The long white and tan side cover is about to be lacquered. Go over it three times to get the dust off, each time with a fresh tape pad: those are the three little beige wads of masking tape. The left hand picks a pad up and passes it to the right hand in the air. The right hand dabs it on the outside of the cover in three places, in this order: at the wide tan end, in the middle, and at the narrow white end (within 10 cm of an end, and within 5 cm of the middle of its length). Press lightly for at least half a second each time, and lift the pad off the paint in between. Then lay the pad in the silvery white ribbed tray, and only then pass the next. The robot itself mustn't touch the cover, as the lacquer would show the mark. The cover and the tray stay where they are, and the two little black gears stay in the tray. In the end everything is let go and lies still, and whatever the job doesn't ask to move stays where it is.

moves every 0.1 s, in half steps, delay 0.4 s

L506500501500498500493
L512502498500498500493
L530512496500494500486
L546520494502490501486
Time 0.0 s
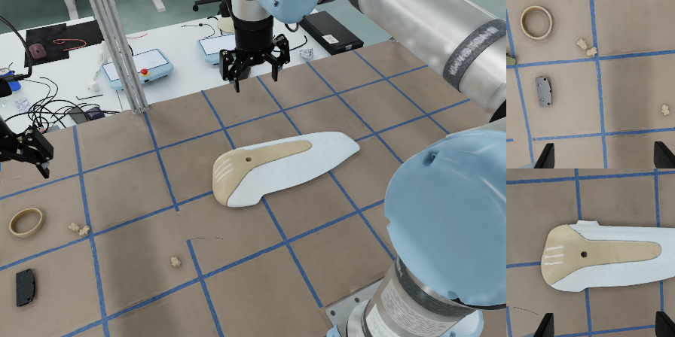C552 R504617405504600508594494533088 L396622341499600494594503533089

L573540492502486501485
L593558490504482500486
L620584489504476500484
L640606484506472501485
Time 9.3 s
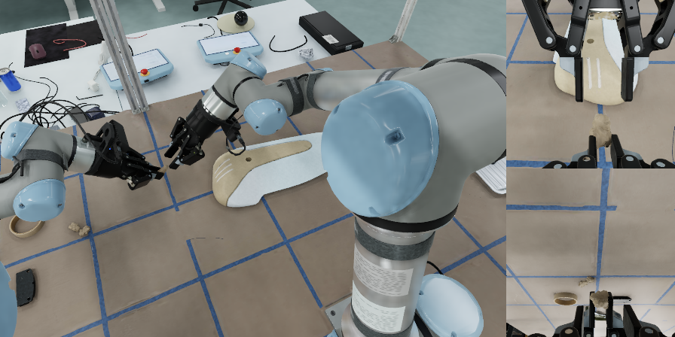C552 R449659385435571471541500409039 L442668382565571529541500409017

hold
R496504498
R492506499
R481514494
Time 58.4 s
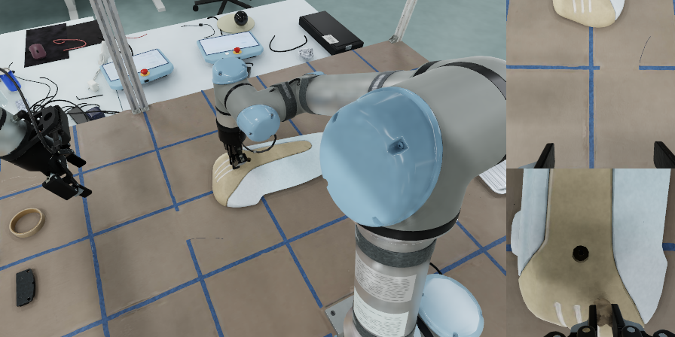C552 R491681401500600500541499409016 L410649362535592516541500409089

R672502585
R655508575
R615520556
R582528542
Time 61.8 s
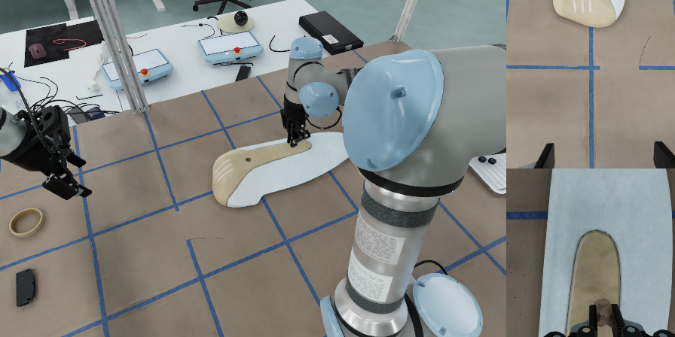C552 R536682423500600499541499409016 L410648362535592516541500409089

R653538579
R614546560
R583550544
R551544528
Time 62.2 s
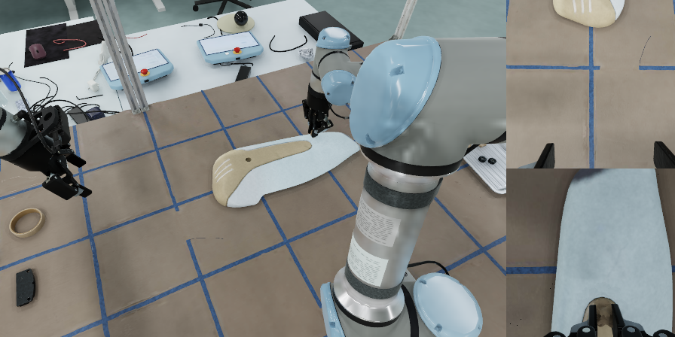C552 R555683434500600500541500409016 L410648362535592516541500409089

R530538517
R515530511
R508522506
R504516502
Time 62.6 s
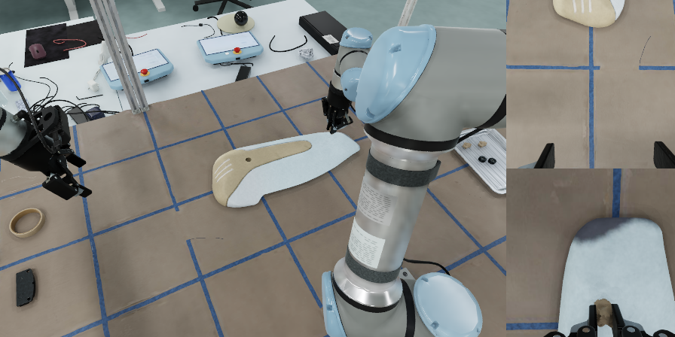C552 R569689441500600499541499409016 L410648362535592516541500409089

R502510501
R502506501
R500504500
hold
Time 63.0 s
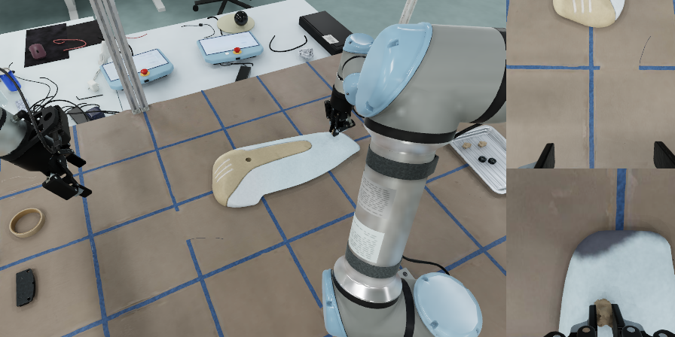C552 R570692442500600500541500409016 L410648362535592516541500409089

hold
hold
R501504498
R501504498
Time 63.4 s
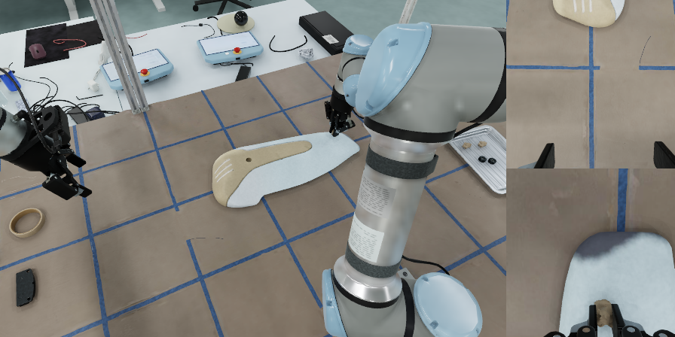C552 R570693442500600500541500409016 L410648362535592516541500409089

R501504498
R501504498
R500500500
hold
R500498500
R501496498
R501486498
R501476498
R501464498
R507450499
R513438501
R542446494503500497490
R567458485505500493490
R613472475507500488490
R649484462510500482490
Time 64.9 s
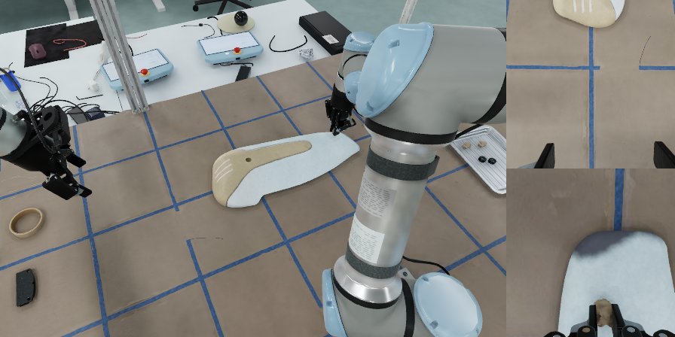C552 R571689442500600499541499409016 L410648362535592516541500409089

R685488455513500475490
R708490448515500470490
R722490443515500465490
R730492440516500463490
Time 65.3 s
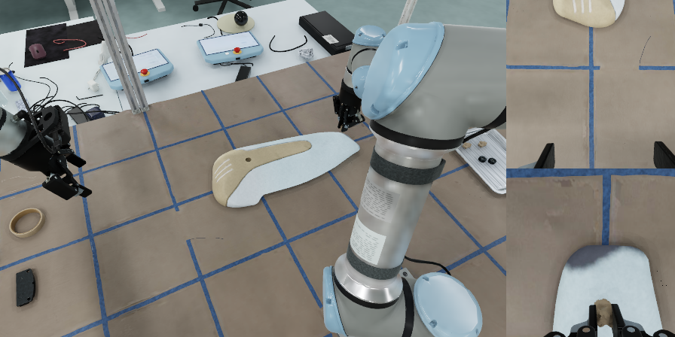C552 R580685440503600501541500409016 L410648362535592516541500409089

R735492440517500461490
R737492439517500461490
R737494439518500462490
R738496437518500462490
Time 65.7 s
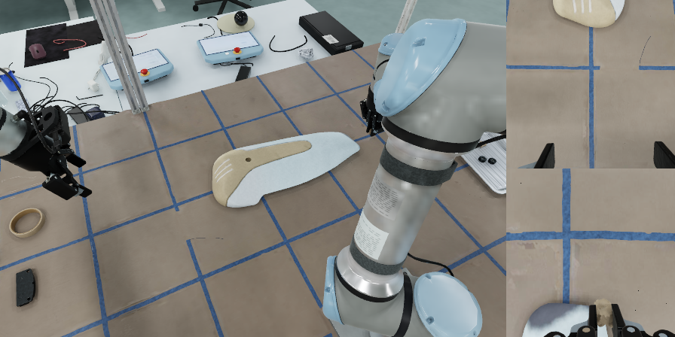C552 R605685433516599507541500409016 L410648362535592516541500409089

R738502437519500460490
R736510436517500460490
R736524436517502460490
R737532434517502461490
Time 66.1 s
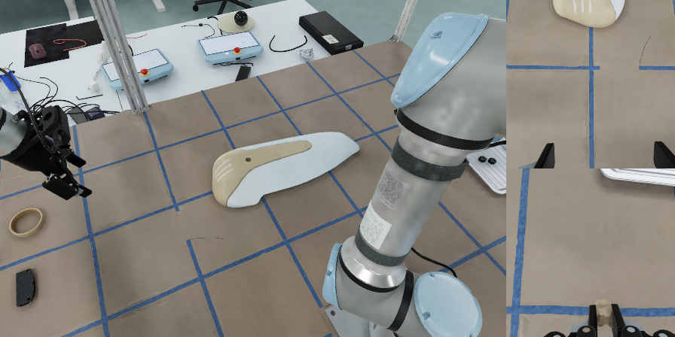C552 R633685427531594514541500409016 L410648362535592516541500409089

R725540438516502463490
R713544439515500465490
R681546449513500471490
R651546458511500474490
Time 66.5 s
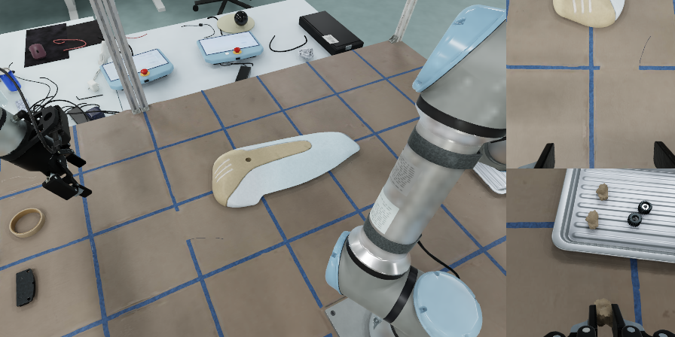C552 R661687419546586521541501409016 L410648362535592516541500409089

R607542470508500482490
R571538481506500487490
R542530490503500493490
R524524495
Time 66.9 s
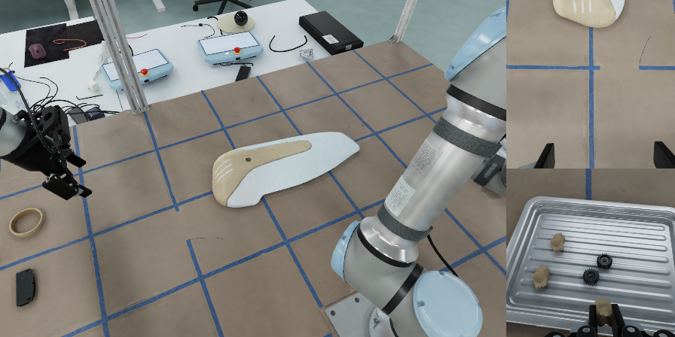C552 R685693413557578526541500409016 L410648362535592516541500409089

R513518499
R508512501
R506506502500500500517
R504502502500500500517
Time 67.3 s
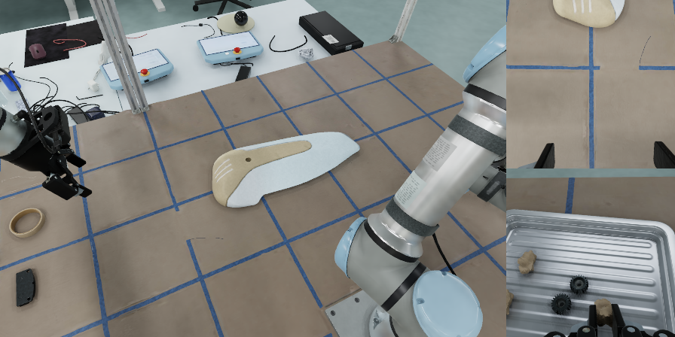C552 R693698410561575527541500409016 L410648362535592516541500409089

R504498502500500500517
R504498502500500500517
R504498502500500500508
hold
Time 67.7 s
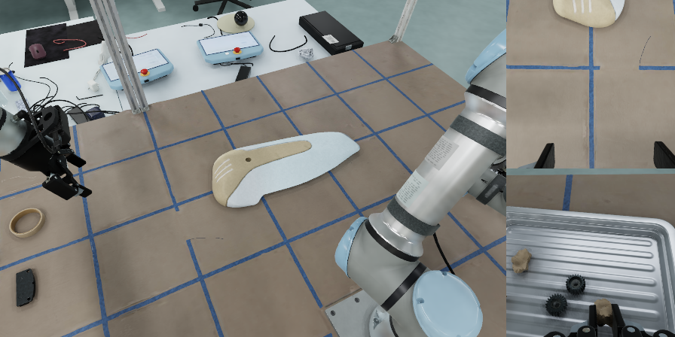C552 R694699410561575527541500409016 L410648362535592516541500409089

hold
R502486501
R500474500
R496436498498500504500
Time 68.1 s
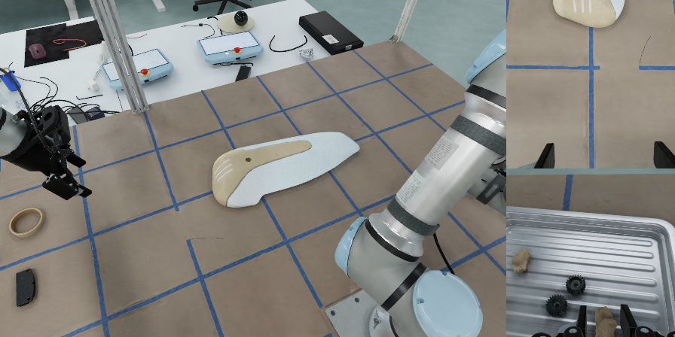C552 R694699410561575527541500409033 L410648362535592516541500409089

R494400498497500507500
R483366493490500524521
R472340488483500539521
R462348482477500553540
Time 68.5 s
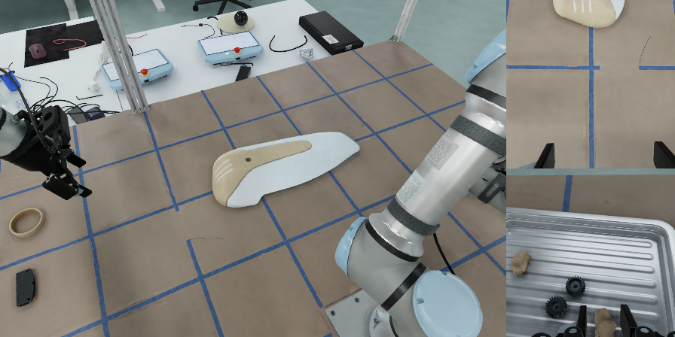C552 R694698410561575527541500409033 L410648362535592516541500409089

R453364478472500564539
R453400478475500559539
R459432480479500550534
R470458485485500535518
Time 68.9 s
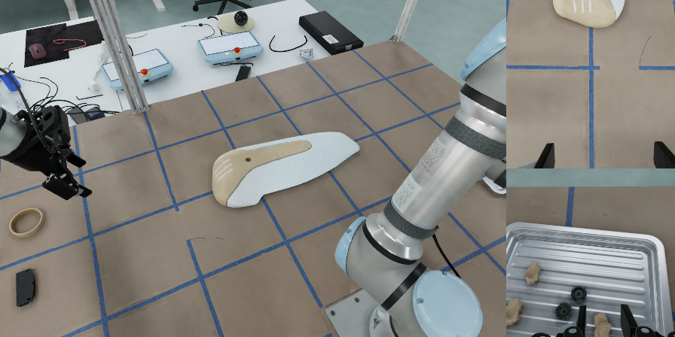C552 R693682410552582523541500409050 L410648362535592516541500409089

R480476491491500520515
R489486495495500511500
R494492498
R498496499
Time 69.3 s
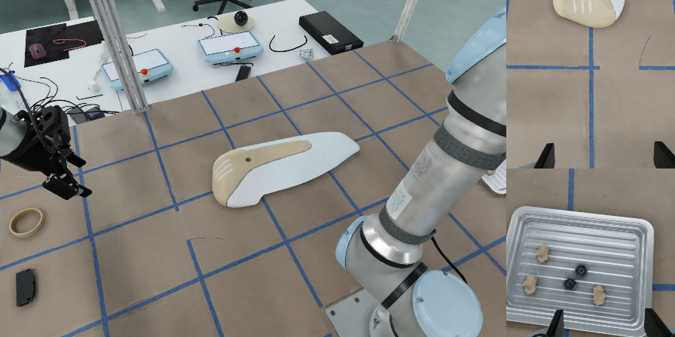C552 R688671407531594514541500409088 L410648362535592516541500409089

hold
hold
hold
hold
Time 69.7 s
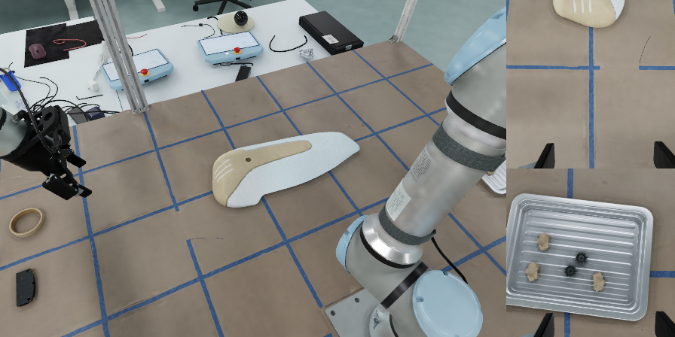C552 R687670407526596512541500409088 L410648362535592516541500409089

hold
hold
hold
hold
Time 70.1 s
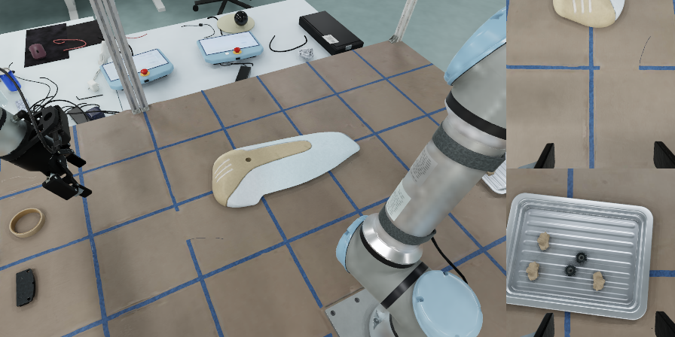C552 R687670407526596512541500409088 L410648362535592516541500409089

hold
hold
hold
hold
